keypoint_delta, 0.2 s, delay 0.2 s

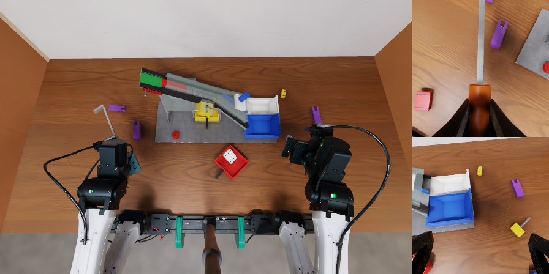R 305 655 209, 14 65 75, 98 0 -18, 96. L -277 695 159, -27 83 49, 90 3 44, 20. Camera 891, -1 95 32, 100 1 0

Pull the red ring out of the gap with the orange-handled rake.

R500500500 L489550504494500495517502505
